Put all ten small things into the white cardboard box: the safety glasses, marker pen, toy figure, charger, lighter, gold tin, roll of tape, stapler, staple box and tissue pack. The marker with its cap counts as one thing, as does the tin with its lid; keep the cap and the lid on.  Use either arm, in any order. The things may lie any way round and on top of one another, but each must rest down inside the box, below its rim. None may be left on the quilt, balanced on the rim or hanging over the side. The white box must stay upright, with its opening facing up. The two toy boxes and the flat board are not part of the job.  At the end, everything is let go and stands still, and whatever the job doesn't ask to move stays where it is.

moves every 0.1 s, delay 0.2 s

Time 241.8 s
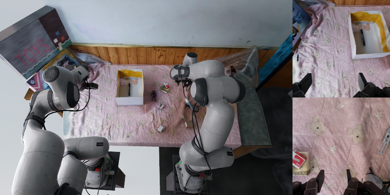C556 R575762452499600503589502454046e577632349 L413691392504588547600496497089e427641242

R531509500499509500500
R531508500499509500500
R532508500499509500500
R532508499499509500500
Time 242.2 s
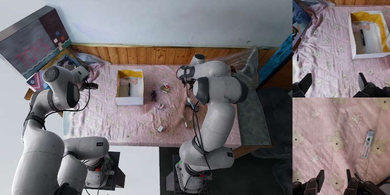C556 R590766451500600502581501441046e581633351 L413691392504588547600496497089e427641242

R529508500499508500500
R517505501499505501500
R513504500499503501500
R513504500
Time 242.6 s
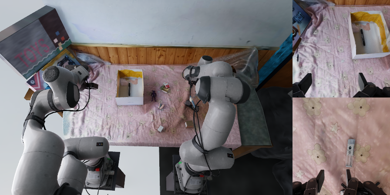C556 R602768450500600500574500433046e584635353 L413691392504588547600496497089e427641242

R515504500500502500500
R511504500
R508503501
R507502501500501500500
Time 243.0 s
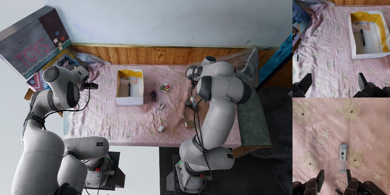C556 R608770450500600500572500431046e586636354 L413691392504588547600496497089e427641242

R507503501
R506502500
R506502500500501500500
R506502501
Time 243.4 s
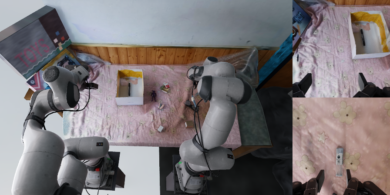C556 R611770450500600500571500430046e587637354 L413691392504588547600496497089e427641242

R503502501
hold
hold
hold
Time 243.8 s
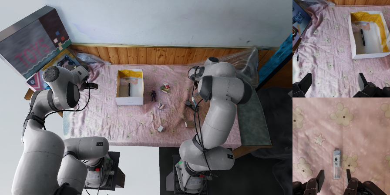C556 R612771450500600500570499429046e587638355 L413691392504588547600496497089e427641242

R499512500
R499522500
R499520500
R499514501
R499510501500501501500
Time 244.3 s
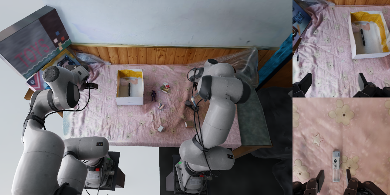C556 R612777449500600500570499429046e587640357 L413691392504588547600496497089e427641242

R499514500
R500514501
R499509501
R499506501
